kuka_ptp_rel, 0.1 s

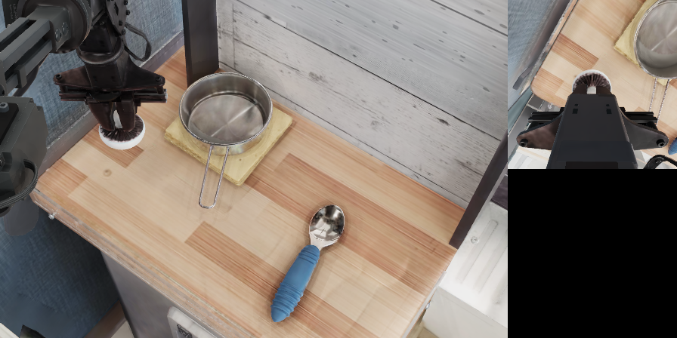R joints 32 14 13 0 61 -3, 284 178 87, 1 0 -100, 57 -82 1, 13. Camera 28 -174 620, 44 33 -83, 59 -80 0

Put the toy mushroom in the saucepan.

PTP_REL {A1 -1.53, A2 0.48, A3 -1.77, A4 -0.02, A5 0.99, A6 0.57}
GRIP(0.0)
